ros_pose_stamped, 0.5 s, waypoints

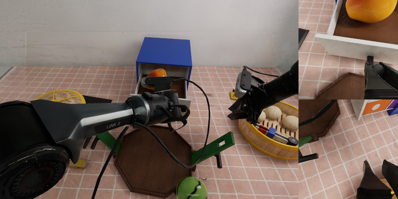R 404 -241 103, 26 42 -87, 91 -42 7, 27. L 431 -7 90, 68 1 -73, 2 -100 0, 17. Camera 15 33 510, 74 -1 -67, -1 -100 1
right_pose: {position: {x: 0.4042, y: -0.2410, z: 0.1031}, orientation: {x: -0.808, y: -0.530, z: -0.232, w: 0.107}}
right_gripper: {position: 0.0270}
left_pose: {position: {x: 0.4307, y: -0.0070, z: 0.0898}, orientation: {x: -0.930, y: -0.009, z: -0.367, w: 0.003}}
left_gripper: {position: 0.0168}

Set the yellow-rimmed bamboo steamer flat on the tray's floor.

right_pose: {position: {x: 0.3478, y: -0.3146, z: 0.0950}, orientation: {x: -0.881, y: -0.426, z: -0.189, w: 0.081}}
right_gripper: {position: 0.0271}
left_pose: {position: {x: 0.4934, y: -0.0154, z: 0.0917}, orientation: {x: -0.929, y: -0.004, z: -0.371, w: 0.005}}
left_gripper: {position: 0.0022}
